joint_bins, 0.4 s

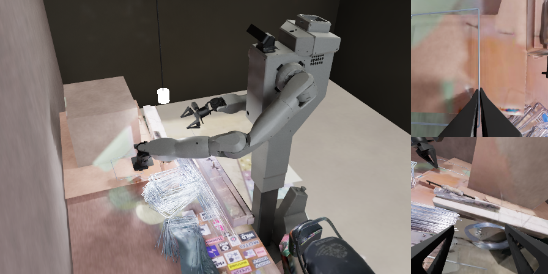R joints 30 -14 0 133 3 -35 0, 443 -249 140, 93 0 -37, 11 -96 27, 89. L joints 62 17 -67 -46 5 19 67, 765 8 75, 3 -49 -87, -100 -3 -1, 4. Camera 976 1558 1318, -28 -78 -56, -94 34 0

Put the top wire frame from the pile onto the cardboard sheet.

128 128 128 128 128 128 128 252 124 123 135 136 120 123 128 0
